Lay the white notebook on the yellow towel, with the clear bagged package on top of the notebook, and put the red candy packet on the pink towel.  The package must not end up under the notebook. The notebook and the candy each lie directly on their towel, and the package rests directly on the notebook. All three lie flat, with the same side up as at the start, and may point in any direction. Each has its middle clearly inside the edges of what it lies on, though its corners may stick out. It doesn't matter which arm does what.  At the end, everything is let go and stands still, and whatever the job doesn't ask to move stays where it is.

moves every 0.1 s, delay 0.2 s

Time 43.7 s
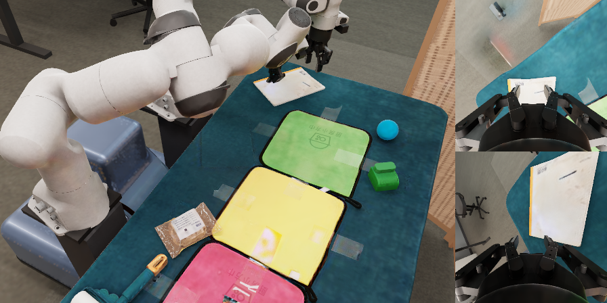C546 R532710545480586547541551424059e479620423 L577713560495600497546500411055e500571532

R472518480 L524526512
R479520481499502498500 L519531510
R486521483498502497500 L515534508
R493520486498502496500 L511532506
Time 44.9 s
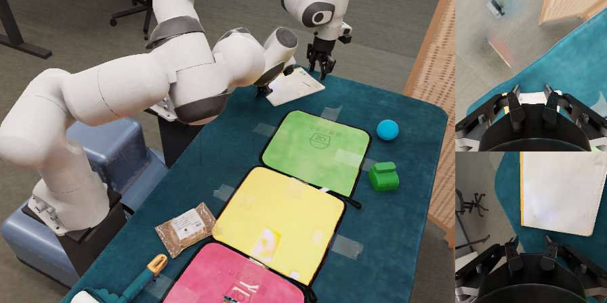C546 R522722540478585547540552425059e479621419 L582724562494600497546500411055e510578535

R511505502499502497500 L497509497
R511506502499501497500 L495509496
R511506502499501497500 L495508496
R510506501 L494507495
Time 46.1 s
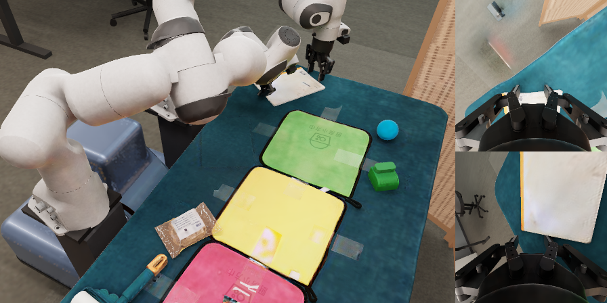C546 R525722542479586547540552424059e480622421 L581725562496600498546500411055e510578535

R508505500 L493507495
R508505500 L493507495
R508505500 L493507495
R508505499 L493507495
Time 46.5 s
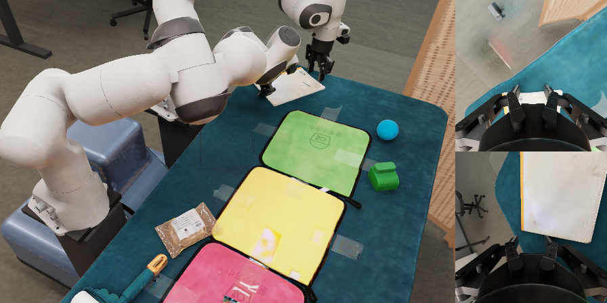C546 R525722542479586547540552424059e480622421 L581725562496600498546500411055e510578535

R509505500 L492507494
R510505501 L490507493
R513504502 L488507492
R516504504 L485507491
R516504504 L485507490
R518503505500501497500 L483507490
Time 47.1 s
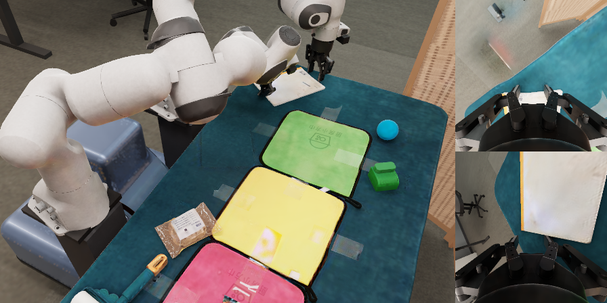C546 R525722542479586547540551424059e480622422 L581725562497600498545500411055e510577534

R520503506501501497500 L483507490
R520503506501502497500 L484507491
R520502506501502496500 L485507491
R520502506502502496500 L486507492
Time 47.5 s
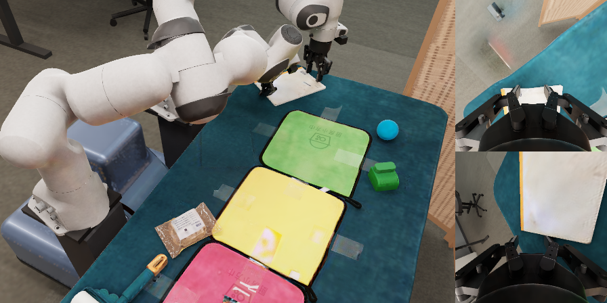C546 R526722543478586546540551424059e480623423 L579725561497600498545500411055e509577534

R519502506502502496500 L487507493
R518501505502502496500 L489507494
R517501505502502496500 L490508494
R516501505502502496500 L491507495
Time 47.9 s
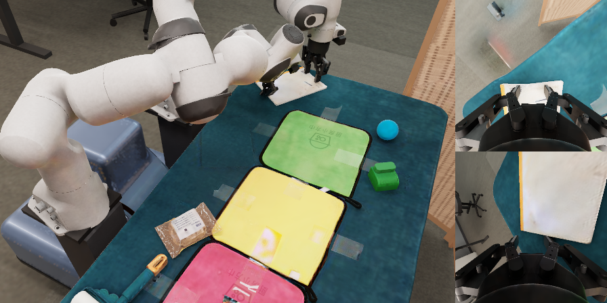C546 R527722543478586545540550424059e480624424 L577725560497600498545499411055e508576534

R516501504502502496500 L492508495
R516501504502502496500 L492507495
R516501504502502496500 L492507495
R516501504502502496500 L492507495
R514501503502502496500 L493507496
R511501502502502496500 L494507496
R506501499502502496500 L495506497
R501501497502502496500 L497505498
R499501495502502496500 L498502499
R496501494502501496500 L500499500
R496501494501501496500 L505496502
R495500494500501497500 L509492504
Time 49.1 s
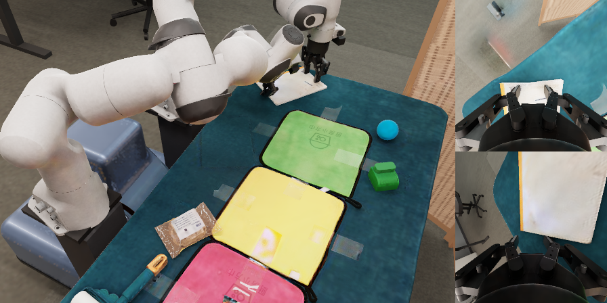C546 R527722543478586546540551424059e480624423 L577725560497600498545499411055e508576534

R495500494500500497500 L516493508500499501500
R495500494500500497500 L522494512501499499500
R495500493 L526494514
R495500493 L525500513
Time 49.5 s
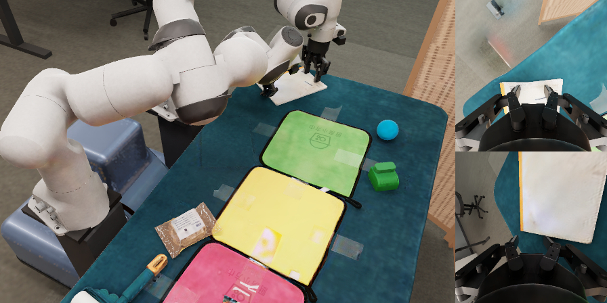C546 R527722543479586547540552424059e480624423 L577724560496600497545499411055e508576534

R495501493 L522505511
R495501493 L520508510501499500500
R495502493 L517510508
R496503493 L515511508
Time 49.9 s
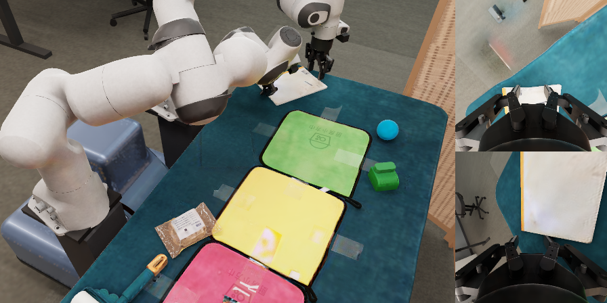C546 R527722543481585549541552425059e480623422 L581723562498600498546499411055e509576534

R497503494 L515509507
R498503495 L515510507
R499502497 L515511507
R500501499 L515511507
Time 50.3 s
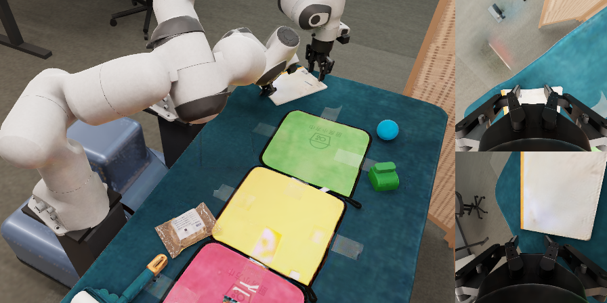C546 R526722542482586548542551425059e479622421 L581725562497600498546500411055e510577534

L515511507
L515511507
L515511507
L515511507
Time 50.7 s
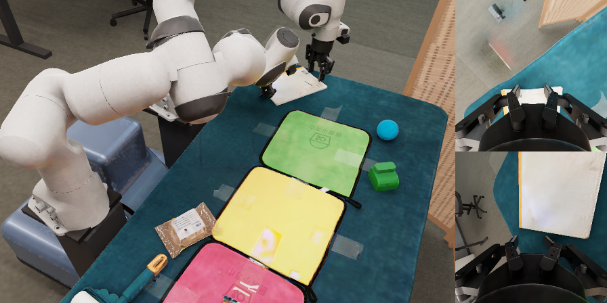C546 R526723541482586547542551424059e479621421 L581725562497600498546500411055e510577534

L515511507
L515511507
L515511507
L515508507
L515505507
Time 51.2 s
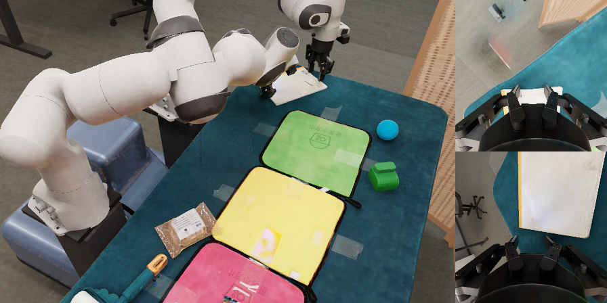C546 R526722541482586547541550424059e479621421 L581725562497600498546500411055e510577534

L516499508500500500500
L516493508
L516491508
L515491508
L514493507
L512494507
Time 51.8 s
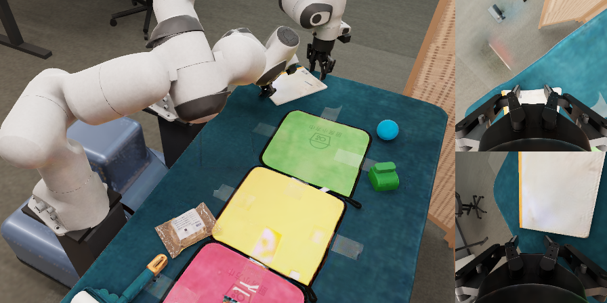C546 R526722541481586547541550424059e479621421 L582724563497600498546499411055e510577534

L512496507
L511498507
L511502506
L510505506
L510505506
L511507506
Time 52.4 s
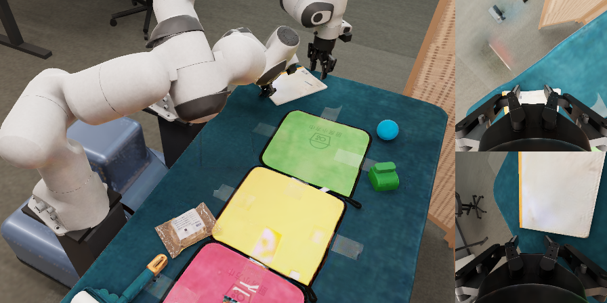C546 R526722541481586547541550424059e479621421 L583723563497600498546499411055e510578534

L512508506
L513507507
L513508507
L513510506
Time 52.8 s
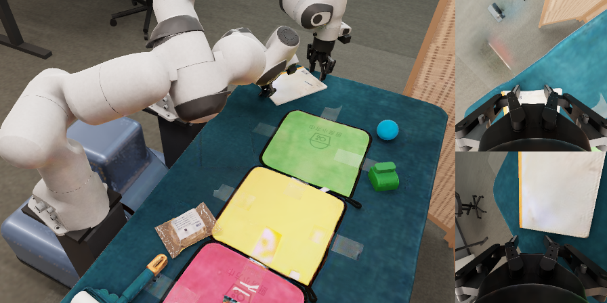C546 R526722541481586547541550424059e479621421 L582725563497600498546499411055e511578534

L513510506
L513510507
L513510507
L513510506
L513510506
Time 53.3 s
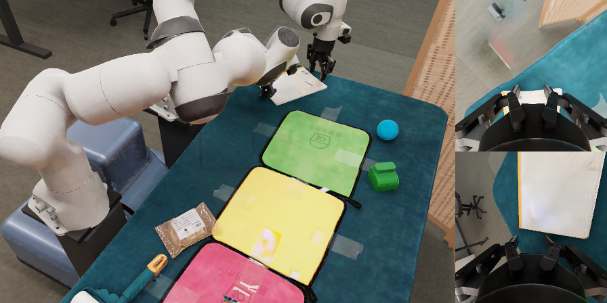C546 R526722541481586547541550424059e479622421 L582725563497600498546499411055e511578534

L513510506
L513510506
L513510506
L513507506
L513504506
L513497506
L513490506
L513487506
L512484506
L511485506
L509487506
L508489505
L508491505
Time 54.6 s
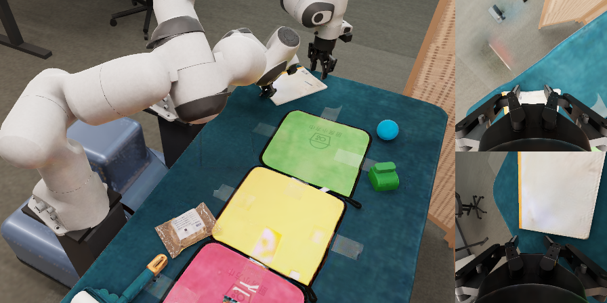C546 R526722541481586547541550424059e479622422 L583723563497600498546499411055e510578534

L508491505
L508491505
L507492504
L505494503
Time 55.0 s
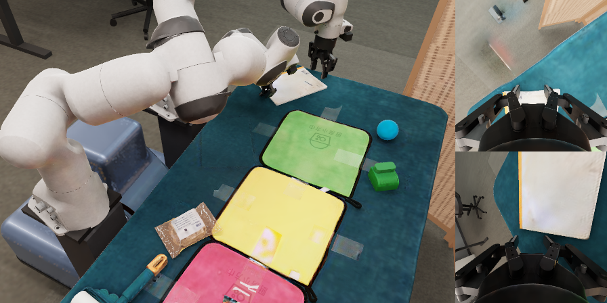C546 R526722542481586547541550424059e479622422 L584722563497600498546499411055e510577534

L503498501
hold
hold
L499502500
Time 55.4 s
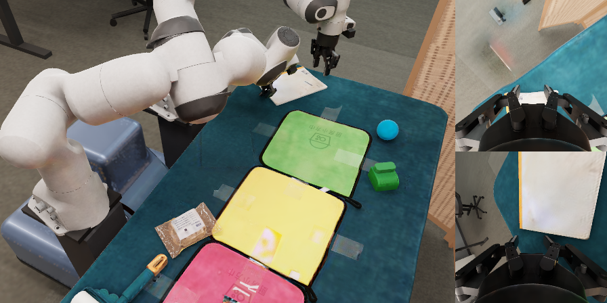C546 R526722542481586547541550424059e479622422 L586720564497600498546499411055e510577534

L499502501
L499502501
L499502501
hold
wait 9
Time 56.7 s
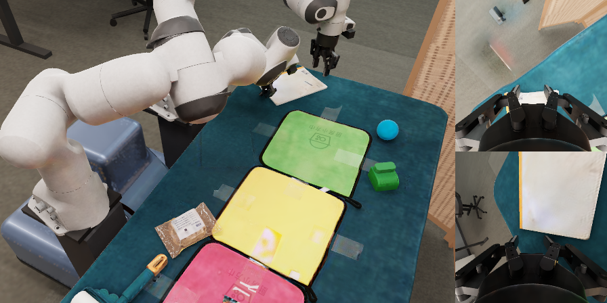C546 R526722542482586547541550424059e479622422 L585721564497600498546500411055e510577534

hold
L501502500
L501505500
L502509501
L502511501
L503512501
L505509501
L505508501
L506508501
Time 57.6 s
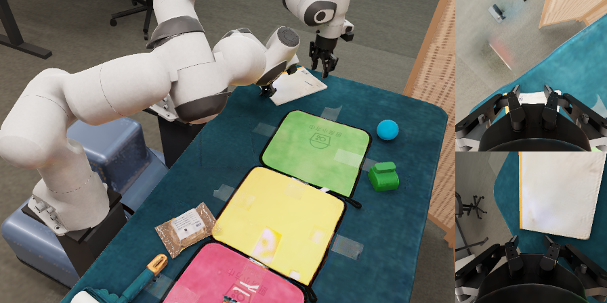C546 R526722542482586547541551424059e479622422 L584723564496600498546500411055e511578534

L507507501
L507507501
L507505501
L507504501
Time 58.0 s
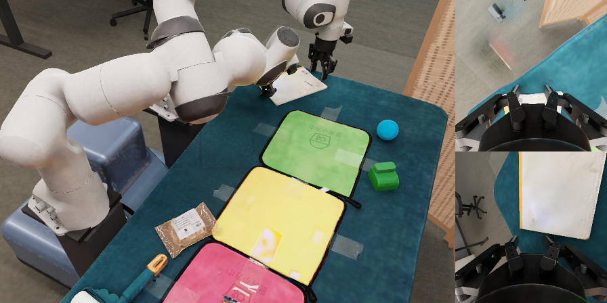C546 R526722542482586547541551424059e479622422 L584725564496600498545500411055e512579534

L508502501
L508502501
L508502501
L508502501
L506502500
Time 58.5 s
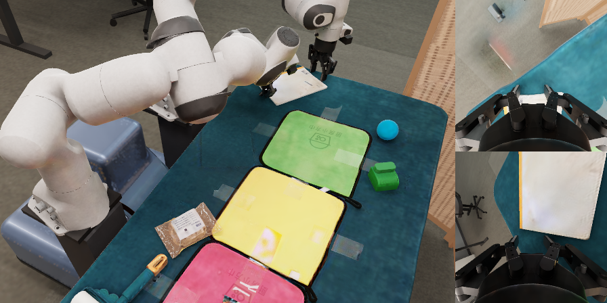C546 R526722542482586547541551424059e479622422 L584726564496600498545500411055e513580535

L505502500
L503502499
L503502499
L502502499
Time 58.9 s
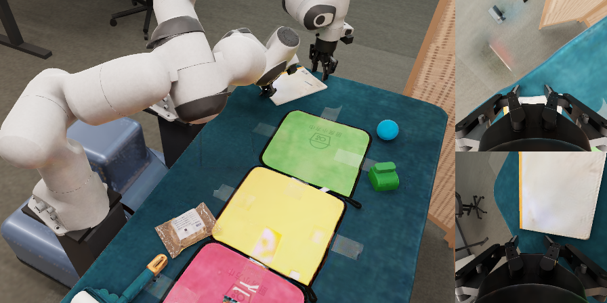C546 R526722542482586547541551424059e479622422 L585726565497600499545500411055e513580535

R500500499 L501502498
R501500500 L500502497
R503500501 L497502496
R505500502 L494503495
R507500503 L491503493
R509501504 L488503492
R513500506 L484504489
R516500508 L481504488
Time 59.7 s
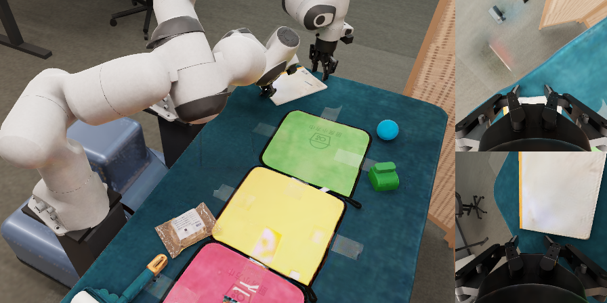C546 R526722542482586547541551424059e479622422 L585726565497600499546500411055e513580535

R516500508 L480504487
R518501510 L478504486
R519501511 L475504485499500503500
R520502512 L473504483498500504500
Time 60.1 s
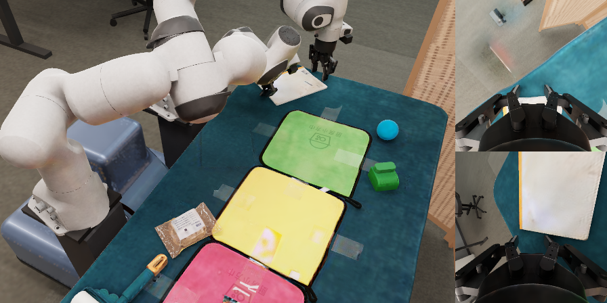C546 R527722542481586547541550424059e479622422 L585726565500600500546500411055e513580534

R518502512 L472504483498500504500
R518502513 L470504482498500504500
R518502513 L469504482498500504500
R518502513 L469504482498500504500
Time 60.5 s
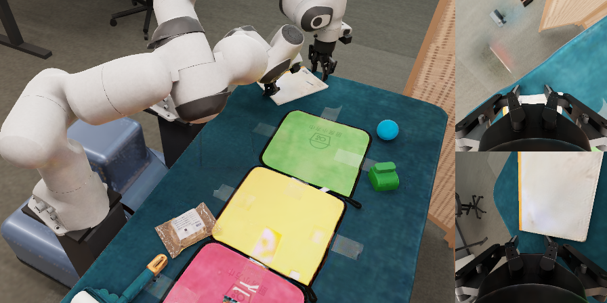C546 R529722542481587546541550424059e479623423 L585726564500600500546500411055e512579534

R518502513 L469504482498500505500
R518502513 L469504482497500505500
R518501513 L469505482497500506500
R518501513502501498500 L469505482497500506500
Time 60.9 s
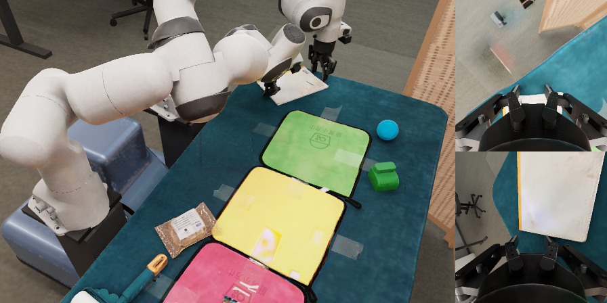C546 R529722542480587545541549423059e479623424 L585726564501600500546500411055e512579534

R518501513502501498500 L469505482497500506500
R518501513502501498500 L469505482497500506500
R518501513502502498500 L469505482497500506500
R518501512502502498500 L469505482497500506500
R518501512503502498500 L469505482497500506500
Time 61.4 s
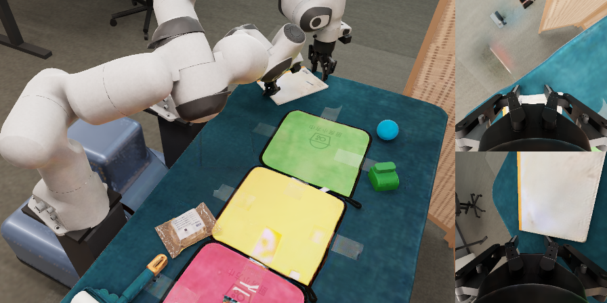C546 R529722542479587545541549423059e479623424 L585726564501600500546500411055e512579534

R519501513503502498500 L468504481497500506500
R520501513503502498500 L466504481497500506500
R521501514503502498500 L464503479497500507500
R523501515503502497500 L461502478497500507500
R524500515503502497500 L459501477496500508500
R525500516503502497500 L457500476496500508500
R526500515503502497500 L457500477496500508500
R527500515503502496500 L457500478496500508500
R528499514503502496500 L458500479496500508500
R528499514504502496500 L458499480497500508500
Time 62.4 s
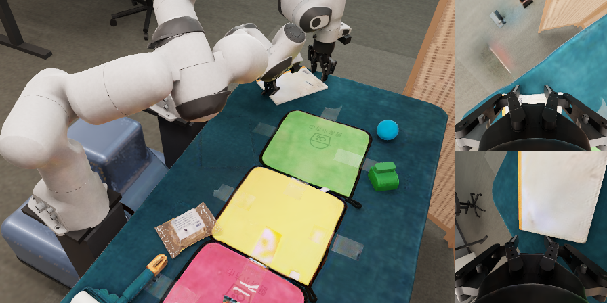C546 R528722543478587544541549423059e479624425 L584726563501600500546499411055e512579534

R529498514504502496500 L459498480497501508500
R529497513504503496500 L459497480497501508500
R529495513504502495500 L459496481497501508500
R529494513504502495500 L459495481497500508500
R529492513504502495500 L459493481497500508500
R529489513504502495500 L459491481497500508500
R529486513504502495500 L459489481497500509500
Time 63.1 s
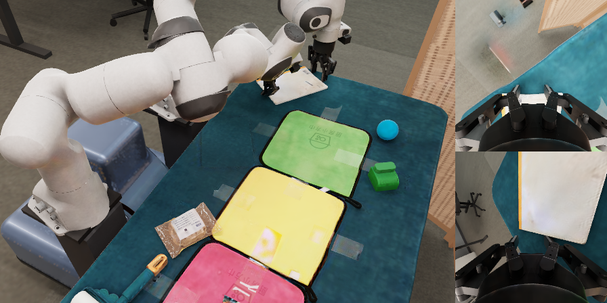C546 R528722543478587544541549423059e479624425 L584726563502600500546499411055e511579534

R529483513504502495500 L459487481497500509500
R529482513504502495500 L459487481497501509500
R529480513504502495500 L459489481497501509500
R529481513504502495500 L459492481497500509500
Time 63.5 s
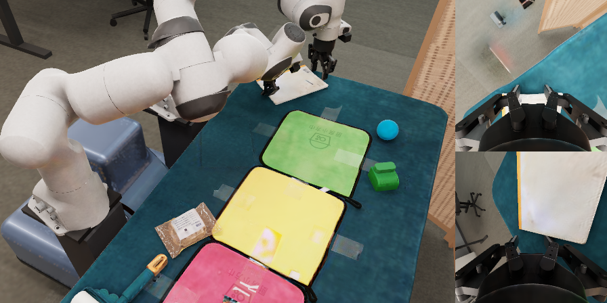C546 R528722543478587544541549423059e479624425 L584724563502600500546499411055e510578533

R530481513504503495500 L459494481497500509500
R530481513504503495500 L459496482497500509500
R530481513504503495500 L459497482497500509500
R530481513504503495500 L460497482497500509500
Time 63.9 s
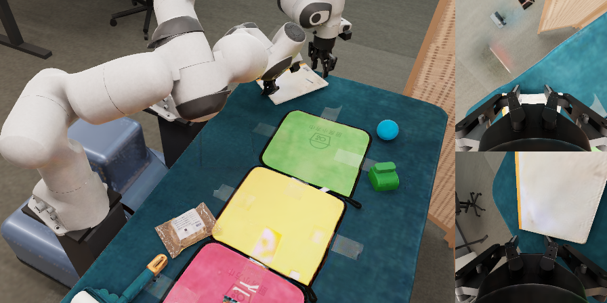C546 R528722543477587544541549423059e479624425 L584722563502600500546499411055e509576533

R530481513504503495500 L460498481497500509500
R530481513504502495500 L460498481497501509500
R530481513504502495500 L460498481497501509500
R531480513504503495500 L460497482497500509500
R531478514504503494500 L460496482497500509500
R531475514504503494500 L460495482497500509500
R531472514504503494500 L460494482497500509500
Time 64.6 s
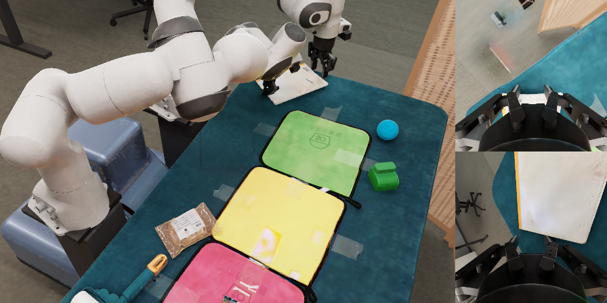C546 R527722543477587544540549423059e479623425 L584722563502600500546499411055e509576533

R530470513504503494500 L460493482497500509500
R530468513504503495500 L460493481497500509500
R530465513504503495500 L459489481497501510500
R529463513504503495500 L459486481497501510500
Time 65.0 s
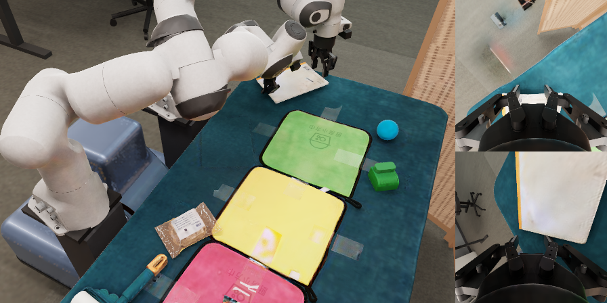C546 R528720543477587544541549423059e479622425 L584721563503600500546499411055e508576533

R530460513504503495500 L459482481497501510500
R530459512504503494500 L459479481497500509500
R530461512505504494500 L458481481497500509500
R529464511505504495500 L458483480497500509500
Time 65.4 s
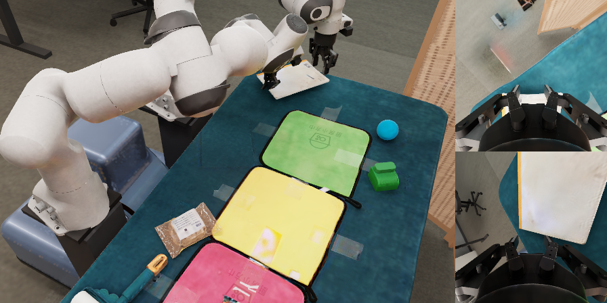C546 R528715543477587543541549423059e478620425 L585718563502600500546499411055e506574532

R528471511504504495500 L456490480497500510500
R527476511504504495500 L455495479497500510500
R527479511504504495500 L455499480497500510500
R527481511504504495500 L455500480497500510500
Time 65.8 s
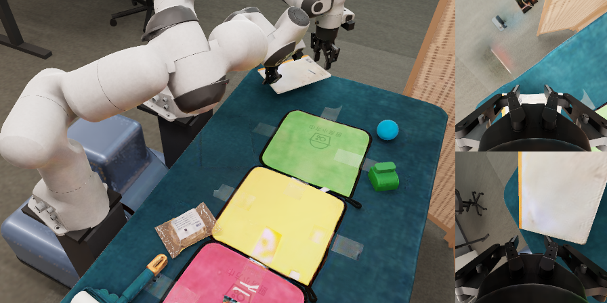C546 R528710544477587543541549423059e478618424 L585713563503600500546498411055e504573531

R528481511505504495500 L456500480497500510500
R528480511505504495500 L456500481497500510500
R528480511505504495500 L456499481497500510500
R528480512505504494500 L456499481497500510500
R528480508505504494500 L456499477497500510500
R527480505505504494500 L456499474497500510500
R526480498505504494500 L455499468497500510500
R526480492505504494500 L454499462497499510500
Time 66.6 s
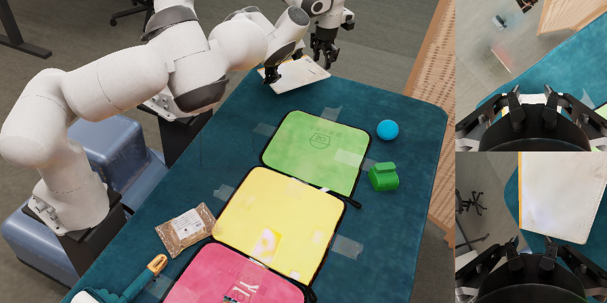C546 R528710543476587543541549423059e478617424 L585713563503600500545498411055e503572531

R525480484505504494500 L453498455497499510500
R524481478505504493500 L453498449497499509500
R523481471505504493500 L452498442498499509500
R522481466506503492500 L451498437498499509500
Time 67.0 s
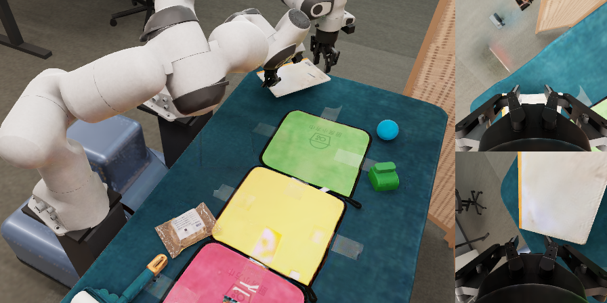C546 R527710538475587542540549423059e478615420 L584713557502600499545498411055e503572529

R521480463506503492500 L450498435498499508500
R520479462506503492500 L450498435499499508500
R522478478506503492500 L451499450499499507500
R522478479506503492500 L452499452499499507500
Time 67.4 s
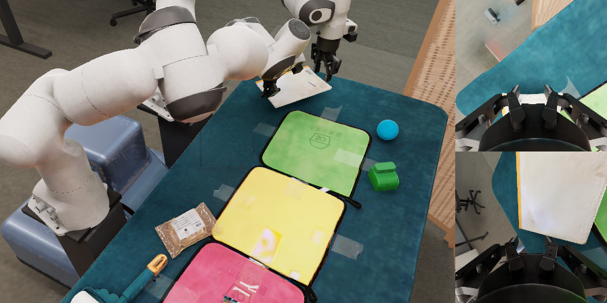C546 R525711524475587542539549422059e477611410 L582713543500600498545498411055e501570525

R522478478506502491500 L452499451500499507500
R524478487506502491500 L454500460500498507500
R525478482506502492500 L455500455500499507500
R525478478506503492500 L455500451500499506500
